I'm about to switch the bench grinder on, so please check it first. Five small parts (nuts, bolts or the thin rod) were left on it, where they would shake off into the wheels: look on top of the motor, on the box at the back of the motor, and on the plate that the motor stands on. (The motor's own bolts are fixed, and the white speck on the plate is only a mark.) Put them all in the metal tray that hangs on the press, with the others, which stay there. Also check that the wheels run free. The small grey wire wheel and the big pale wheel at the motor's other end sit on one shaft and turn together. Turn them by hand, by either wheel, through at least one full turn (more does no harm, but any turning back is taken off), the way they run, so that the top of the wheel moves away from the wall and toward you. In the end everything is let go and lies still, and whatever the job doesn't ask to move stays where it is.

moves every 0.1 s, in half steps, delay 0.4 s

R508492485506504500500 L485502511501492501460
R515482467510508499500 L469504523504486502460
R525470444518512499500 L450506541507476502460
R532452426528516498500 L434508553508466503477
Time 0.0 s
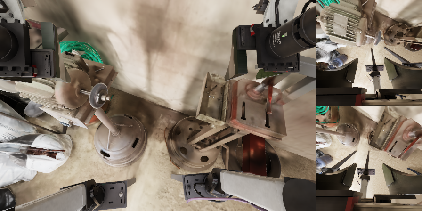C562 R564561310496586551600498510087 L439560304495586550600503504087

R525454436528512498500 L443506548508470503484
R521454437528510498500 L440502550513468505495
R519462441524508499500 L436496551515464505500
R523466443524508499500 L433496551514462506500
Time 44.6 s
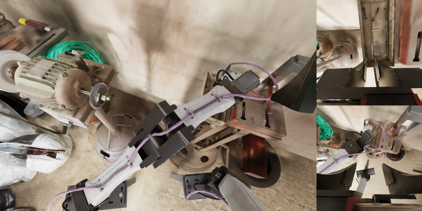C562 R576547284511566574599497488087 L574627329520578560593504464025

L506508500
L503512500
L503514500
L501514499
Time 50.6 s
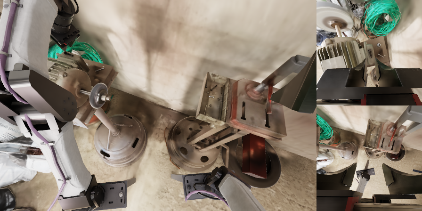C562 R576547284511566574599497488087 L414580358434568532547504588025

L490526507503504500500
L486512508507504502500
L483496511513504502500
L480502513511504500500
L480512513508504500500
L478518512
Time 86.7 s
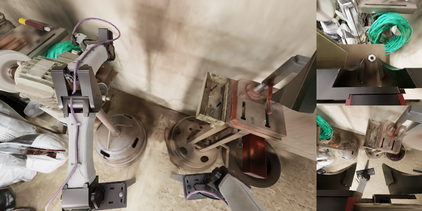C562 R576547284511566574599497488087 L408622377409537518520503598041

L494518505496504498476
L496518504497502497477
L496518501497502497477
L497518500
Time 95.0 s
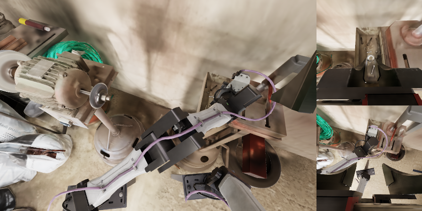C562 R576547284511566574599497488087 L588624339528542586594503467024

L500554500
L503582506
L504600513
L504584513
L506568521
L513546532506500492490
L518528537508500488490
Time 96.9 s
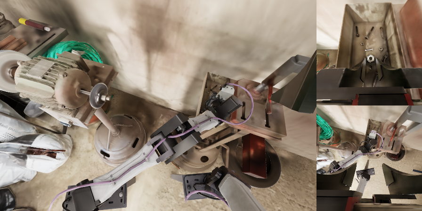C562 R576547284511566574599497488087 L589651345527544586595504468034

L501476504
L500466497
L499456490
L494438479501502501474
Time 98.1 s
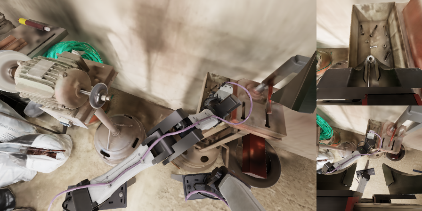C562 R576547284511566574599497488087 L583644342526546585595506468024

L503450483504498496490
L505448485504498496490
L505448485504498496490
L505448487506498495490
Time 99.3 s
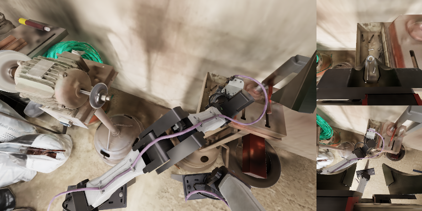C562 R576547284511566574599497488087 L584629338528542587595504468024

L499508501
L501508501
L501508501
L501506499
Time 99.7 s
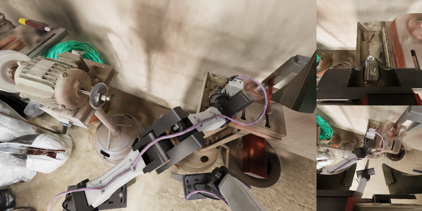C562 R576547284511566574599497488087 L584630338527542586595504468024

L503506500
L501506501
L501506501
L503506500
L501506499
L503506500
L494504505
L477494522497500503490
L445480543493498510490
L404462570488498517490
L361436591485498522490
L327398599484498523490
L299370589481502523490
L276368564475506526490
L257382532466508529490
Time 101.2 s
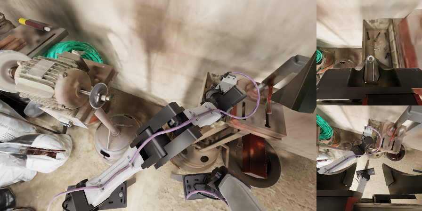C562 R576547284511566574599497488087 L576632344522548585595508471024

L243402496458510528490
L238414460452512525490
L244422422450514519490
L259422388450516511490
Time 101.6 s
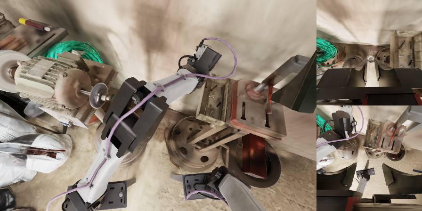C562 R576547284511566574599497488087 L543614364511556582597513478024

L286426361452516504490
L316432341453516497490
L349442329458516493490
L383452327459516489490
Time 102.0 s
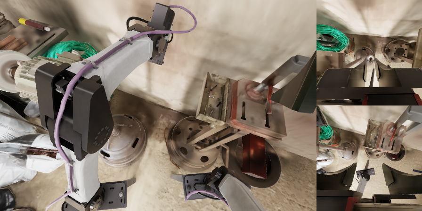C562 R576547284511566574599497488087 L493596364500572569596519481024

L415464336465516486490
L444472352469516485490
L469482376475516485490
L491490405481516488490
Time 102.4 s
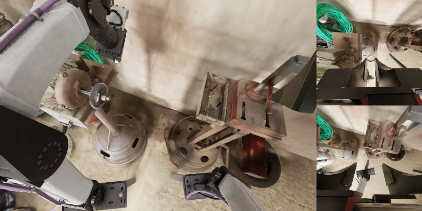C562 R576547284511566574599497488087 L464584348499581558597514481024

L507500434486516491490
L514504454490514493490
L514506465493512493490
L512502469496510493490
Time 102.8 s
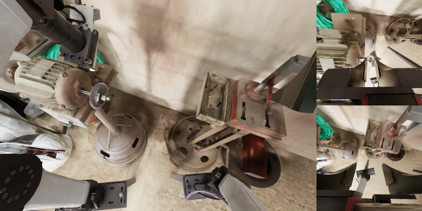C562 R576547284511566574599497488087 L451578331503587549598508480024

L511500471496510493490
L509498472497510494490
L506496478499508496490
L505498485
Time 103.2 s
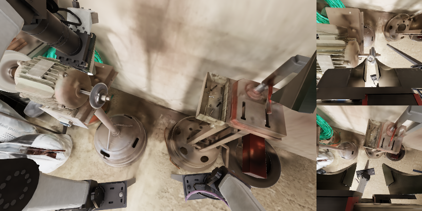C562 R576547284511566574599497488087 L451578328506589546597505477024

L504500493
L501504499
hold
hold
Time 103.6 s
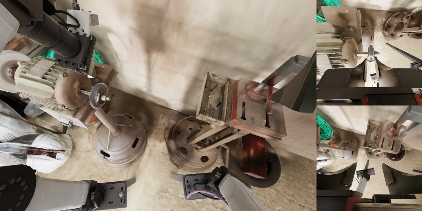C562 R576547284511566574599497488087 L453578324510589545596503473024

hold
hold
hold
hold
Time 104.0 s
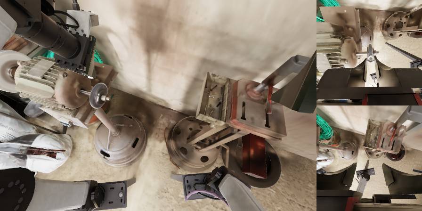C562 R576547284511566574599497488087 L453578324510589545596502473024

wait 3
L501504507
L512510524503500503490
L529520552505502506490
L551532587510502510490
L579548620515502513490
L605552645524500514490
L632548662536496513490
L662546669545494510490
L694550661551492505490
L724556647555492498490
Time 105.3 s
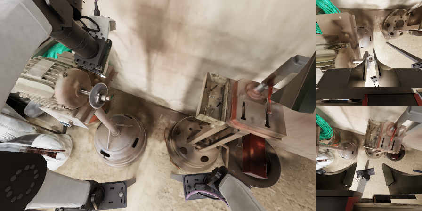C562 R576547284511566574599497488087 L463585332511590543594505467024

L746560621557490491490
L764560593559488484490
L772556563560486477490
L772554531559486470490
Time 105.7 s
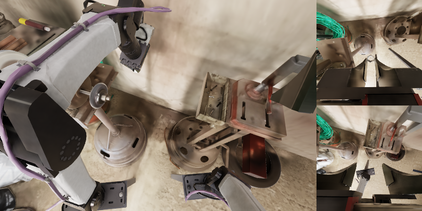C562 R576547284511566574599497488087 L490598350509585552591514461024

L760550501556486464490
L739544477551484458490
L714536462547484454490
L683526456541484453490
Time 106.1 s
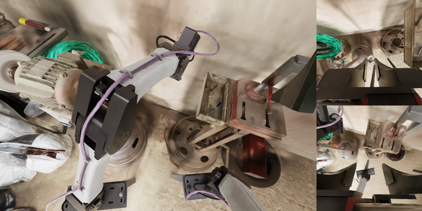C562 R576547284511566574599497488087 L532615356514574566589520460024

L652514457536484456490
L617502470531484460490
L580488489525484466490
L548480507519484471490
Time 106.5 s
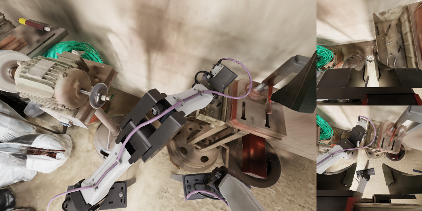C562 R576547284511566574599497488087 L568629345524560576590516460024

L529474517515484478490
L519478520513486482490
L516484518512488483490
L514492515510488488490
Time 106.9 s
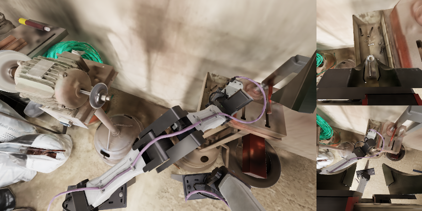C562 R576547284511566574599497488087 L584634335530551581591509460024

L514494515510488488490
L511494512507490490490
L508494509506494492490
L506490503503498494490
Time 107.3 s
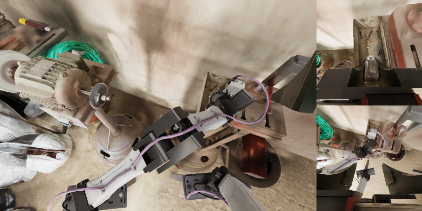C562 R576547284511566574599497488087 L585631336530547583593507463024

L507490502
L504496499
L503498497
L502502496
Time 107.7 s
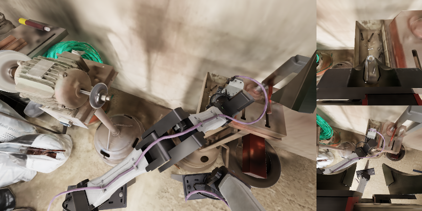C562 R576547284511566574599497488087 L586631339527543586595504468024

L502502496
L502502496
L502502496
L502502496
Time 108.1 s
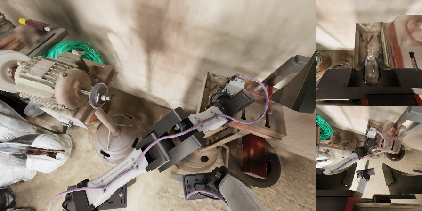C562 R576547284511566574599497488087 L586630339528542586595503468024

L500502497
L502502496
L500502497
L500502497
L503520500
L505536506
L509558513
L511576520
L510576526
L510568531
L512546530
L507530531
L503520533
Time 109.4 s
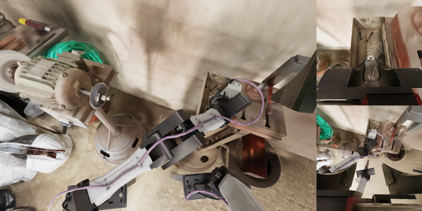C562 R576547284511566574599497488087 L588639340527543586595504468024

L499518534
L496518531
L492520527
L492516521501500501514
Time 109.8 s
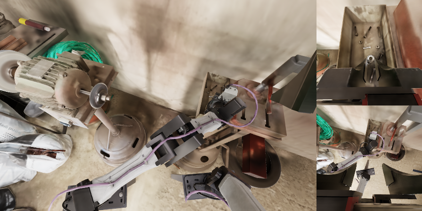C562 R576547284511566574599497488087 L590648341528544585594504467024

L489510518501500501514
L491508517501502501512
L488508517
L488508517
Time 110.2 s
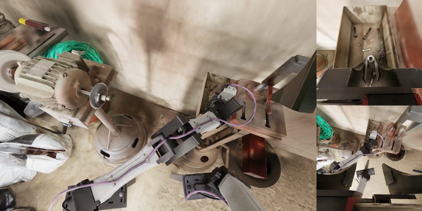C562 R576547284511566574599497488087 L591649343528543586595502468024

L488508517
L488496514
L491482508
L493474496
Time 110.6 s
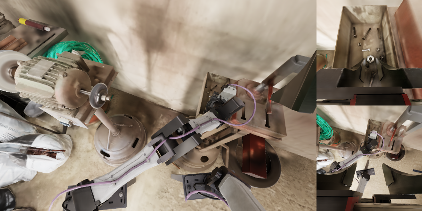C562 R576547284511566574599497488087 L592650344529542586595502468036

L495464486
L491442476
L491412470
L489390464
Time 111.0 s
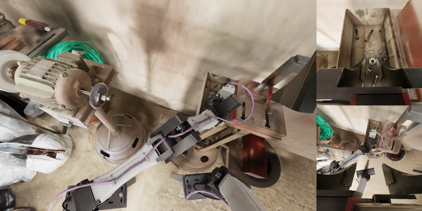C562 R576547284511566574599497488087 L590649346528542586595502468036

L493372466503498494500
L496366466506498492500
L498374466506498492500
L497406470504496493500
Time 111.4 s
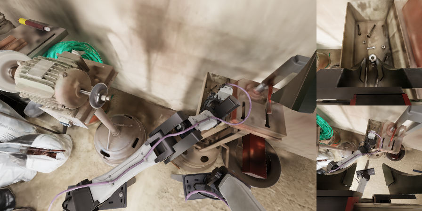C562 R576547284511566574599497488087 L586650344527545585594506467036

L498432480504496496500
L498450486503494497500
L496456487503494497500
L499454487503494497500
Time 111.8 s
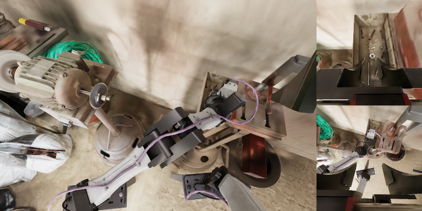C562 R576547284511566574599497488087 L585638340528545585594505466036

L499454487503496497500
L500456489502496496500
L502460493502498496500
L500476497
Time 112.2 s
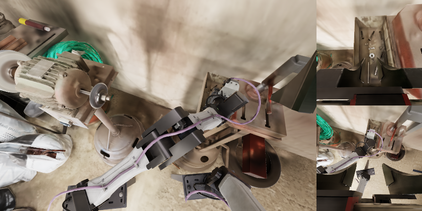C562 R576547284511566574599497488087 L584636340528544585594505467036

L497498500
L496514498
L496516498
L497514500
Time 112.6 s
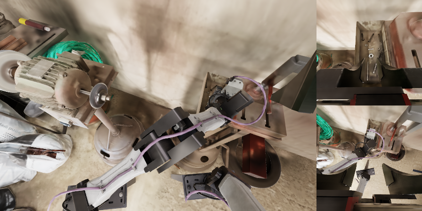C562 R576547284511566574599497488087 L585630338528542586595503468036

L499512499
L500510500
L500508500
L500508500
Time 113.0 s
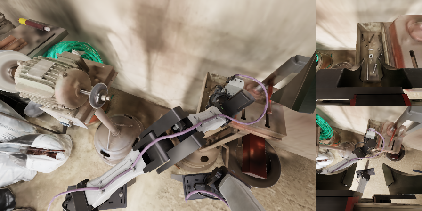C562 R576547284511566574599497488087 L584629338527542586595503468036

L500508500
L500508500
L494504505
L475494523497498506500
L445480546495498510500
L408456572490498515500
L362428598487498521500
L325398608482498522500
L298378598479500525500
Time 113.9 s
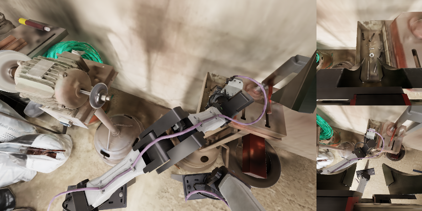C562 R576547284511566574599497488087 L583631338526544586595505469036

L278380573474504525500
L261394540465508527500
L246406507459510527500
L241412471455512522500
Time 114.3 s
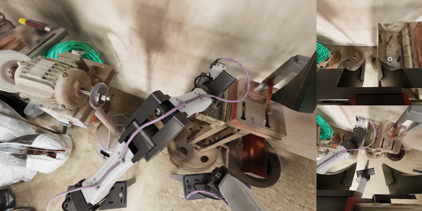C562 R576547284511566574599497488087 L561624354516552584596511475036

L245416434453514517500
L263418401452514510500
L288422375453514503500
L318430355455516496500
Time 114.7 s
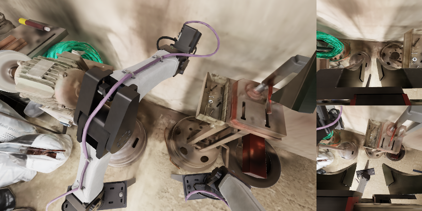C562 R576547284511566574599497488087 L521605366505564577596517479036

L350442342458516493500
L383450342462516489500
L415460347467516485500
L443468365471514483500
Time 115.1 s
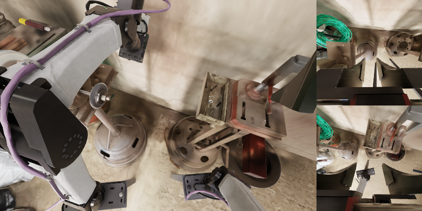C562 R576547284511566574599497488087 L479591356499577564596518480036

L467476388478514485500
L487486419482514487500
L503494448488514490500
L510498466492512491500
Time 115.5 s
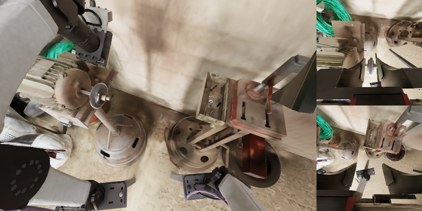C562 R576547284511566574599497488087 L456581336501585552597511479036

L509496478496510493500
L508496482497510494500
L509494483499508493500
L508492485499508493500
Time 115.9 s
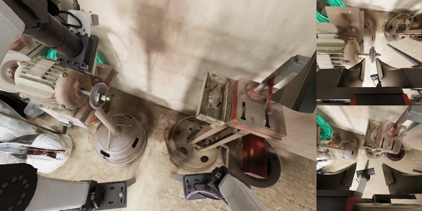C562 R576547284511566574599497488087 L451579326505589546597506477036

L506492486500506494500
L503494492
L503496494
L501500499
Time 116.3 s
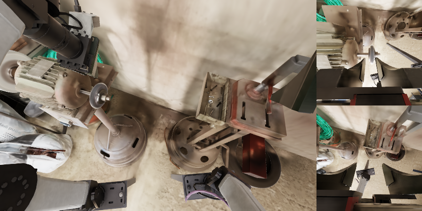C562 R576547284511566574599497488087 L452580325507589544597504475036

hold
hold
hold
hold
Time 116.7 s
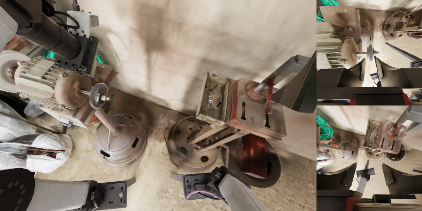C562 R576547284511566574599497488087 L453578324510589545596503473036

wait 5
L505524523501498501471
L510546543501498501471
L514552553504498502482
L513560561498498504500
L516572564491498505500
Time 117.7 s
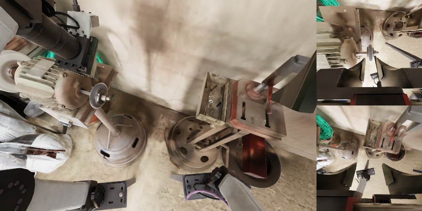C562 R576547284511566574599497488087 L453579324511589544596502473031

L511560544491498505500
L503536521
L493502493511496500500
L488486473520498498500
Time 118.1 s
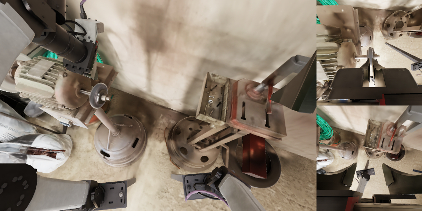C562 R576547284511566574599497488087 L454586327511590542596501472005

L486478458527498497500
L479480445524498497500
L482500446521500497500
L485514451519502496500
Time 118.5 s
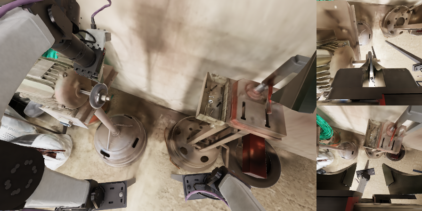C562 R576547284511566574599497488087 L455592329511591540596501471005

L487528460517502495500
L490536466517504495500
L492540477517504495500
L495540488520506495500
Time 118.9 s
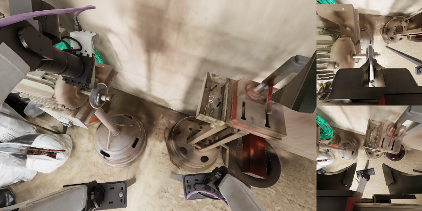C562 R576547284511566574599497488087 L452588319512584553596503474005

L498538504526506495500
L501530516531506495500
L503520527537508496500
L502514531538508497500
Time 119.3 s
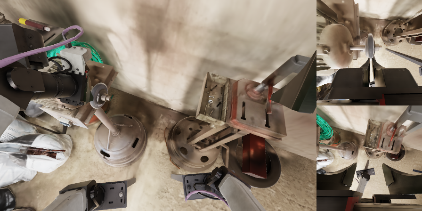C562 R576547284511566574599497488087 L449593310513580559597502476005

L497516511528506498500
L495518488518506499500
L492510480513506499500
L491452484507506504500
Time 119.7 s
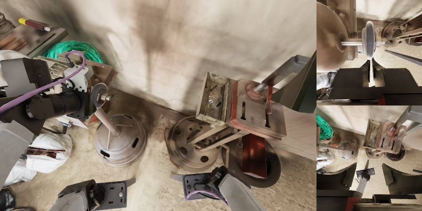C562 R576547284511566574599497488087 L449603306516576563597500476005

L489398488501506507500
L493402496500506506500
L494434497501504504500
L503488486494504500500
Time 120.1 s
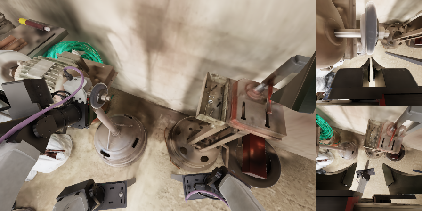C562 R576547284511566574599497488087 L448608301517573566597499476005

L506500489494504500500
L503494497
L501490504
L500488506
